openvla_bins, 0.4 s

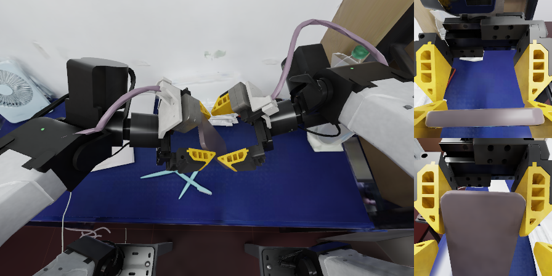R 26 -8 370, -93 25 27, -12 -91 41, 93. L -1 -7 358, 93 5 36, 11 90 -41, 74. Camera 544, -1 -45 -89

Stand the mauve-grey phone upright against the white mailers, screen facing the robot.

166 115 118 128 153 133 254 125 124 131 123 119 118 92
